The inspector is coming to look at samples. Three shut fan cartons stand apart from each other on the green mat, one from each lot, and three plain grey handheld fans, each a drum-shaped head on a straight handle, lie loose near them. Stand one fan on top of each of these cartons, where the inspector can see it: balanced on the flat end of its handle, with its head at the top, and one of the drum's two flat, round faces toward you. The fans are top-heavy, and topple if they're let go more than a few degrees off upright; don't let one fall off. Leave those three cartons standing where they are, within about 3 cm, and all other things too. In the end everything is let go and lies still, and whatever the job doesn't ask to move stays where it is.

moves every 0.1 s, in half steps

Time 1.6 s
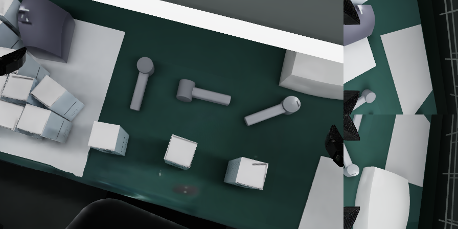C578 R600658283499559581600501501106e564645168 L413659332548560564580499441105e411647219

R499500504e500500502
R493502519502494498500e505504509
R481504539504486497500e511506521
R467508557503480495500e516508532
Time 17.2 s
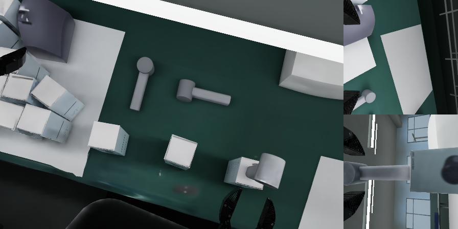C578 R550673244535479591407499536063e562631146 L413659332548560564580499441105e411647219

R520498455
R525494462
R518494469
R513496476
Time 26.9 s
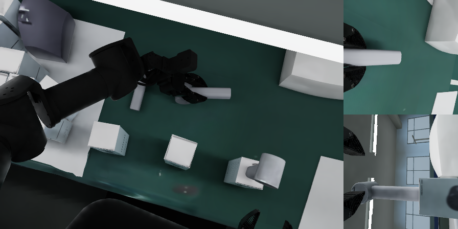C578 R559670233535479591407500536063e568625142 L528729317572569489495489401031e432637274

L489472491489486491490
L493478495493492493490
L491478493493492495490
L489474493491488493490
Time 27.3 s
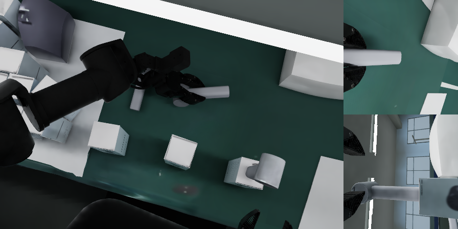C578 R559670233535479591407500536063e568625142 L526724315576564491503482402031e425637271

L487472492489488493490
L486474490489488493490
L489476493491490495490
L489476491491490495490
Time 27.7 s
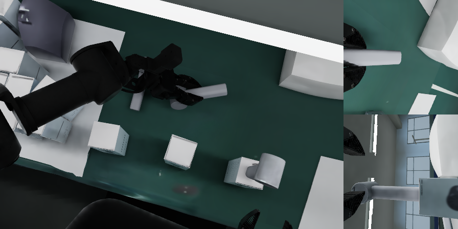C578 R559670233535479591407500536063e568625142 L524719314579561492510475404031e418637269

L487474492491488495490
L485474492489486495490
L485474490489488493490
L487476492491490495490
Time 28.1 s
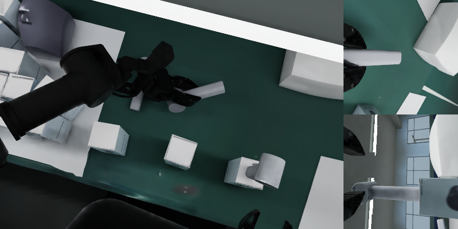C578 R559670233535479591407500536063e568625142 L521715312581558495517468407031e413636266

L485478492492490497490
L485474492489488495490
L483474492487486496490
L483476490487486496490
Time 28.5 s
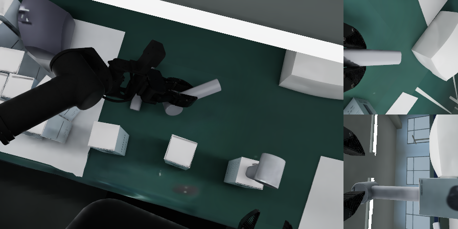C578 R559670233535479591407500536063e568625142 L518710310583556498525459412031e408635263

L487480492492490497490
L487480492492490497490
L485476492488488498490
L481476491488488498490
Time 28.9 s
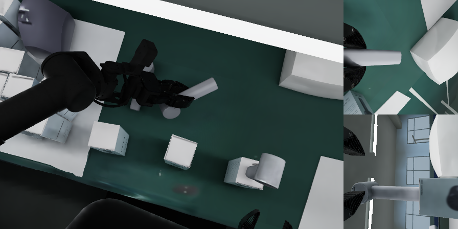C578 R559670233535479591407500536063e568625142 L515706309584554500531452418031e403634260

L481476491488486498490
L489484493492492499490
L489484491492492499490
L485478492488488498490
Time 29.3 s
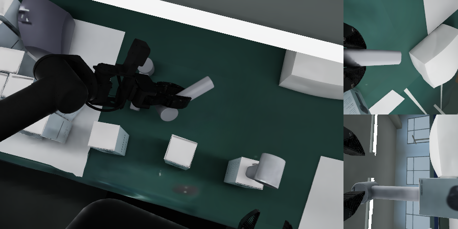C578 R559670233535479591407500536063e568625142 L513704307584554503536447423031e400633258

L480476489486486498490
L483480490488486498490
L485478490486486498490
L482478488484486500490
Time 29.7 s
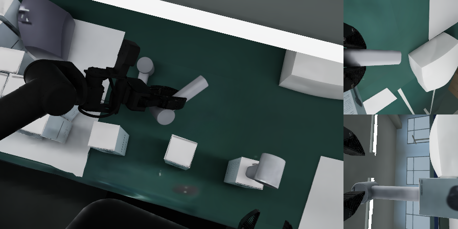C578 R559670233535479591407500536063e568625142 L509699305584554506544438435031e395631255

L480476489484484500490
L485482492488490500490
L486484488486490500490
L484480488482484500490
